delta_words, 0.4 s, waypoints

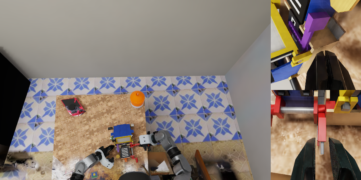R 44 1108 194, -70 70 -12, -16 0 99, 15. L -110 1113 176, 60 61 52, -46 79 -41, 0. Camera 1146, 1 90 44, 100 -2 0

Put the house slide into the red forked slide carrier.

R right 27 up 24 away 6 cw 1 L left 11 up 11 near 9 tipaway 0
